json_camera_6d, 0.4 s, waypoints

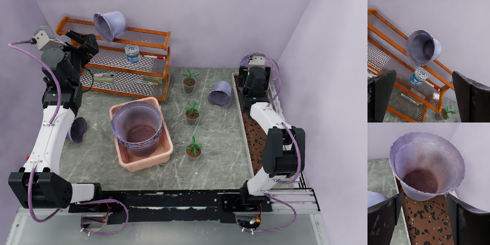R 316 -202 990, 33 -67 67, 93 14 -33, 70. L -341 -270 755, -14 -90 42, 82 -34 -45, 88. Camera 950, 4 -51 -86
{"right": {"position": [0.316, -0.202, 0.990], "rotation": [-0.126, -0.732, -0.670, 0.934, 0.140, -0.329], "gripper": 0.070}, "left": {"position": [-0.341, -0.270, 0.755], "rotation": [-0.548, -0.281, -0.788, 0.825, -0.338, -0.453], "gripper": 0.088}}

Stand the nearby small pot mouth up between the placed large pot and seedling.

{"right": {"position": [0.266, -0.190, 0.991], "rotation": [-0.461, -0.516, -0.722, 0.887, -0.236, -0.397], "gripper": 0.070}, "left": {"position": [-0.341, -0.269, 0.756], "rotation": [-0.551, -0.281, -0.786, 0.823, -0.337, -0.456], "gripper": 0.088}}
